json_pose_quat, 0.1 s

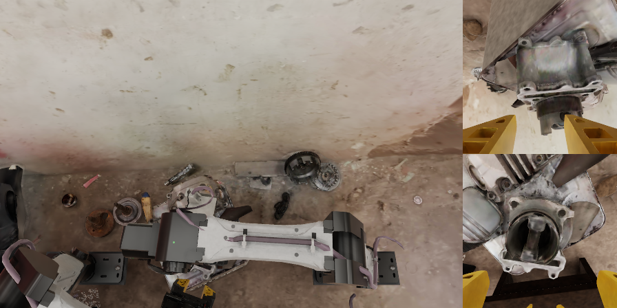R 47 35 158, 12 -2 -99, -15 -99 0, 80. L -46 46 104, 57 -11 -82, 32 94 9, 34. Camera -27 -47 893, 35 2 -94, 0 -100 -2
{"right": {"position": [0.047, 0.035, 0.158], "rotation": [0.006, 0.995, -0.076, 0.060], "gripper": 0.080}, "left": {"position": [-0.046, 0.046, 0.104], "rotation": [0.303, 0.169, 0.938, -0.006], "gripper": 0.034}}

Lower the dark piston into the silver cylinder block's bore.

{"right": {"position": [0.051, 0.040, 0.178], "rotation": [-0.026, 0.995, -0.074, 0.067]}, "left": {"position": [-0.055, 0.039, 0.123], "rotation": [0.301, 0.155, 0.940, -0.042]}}
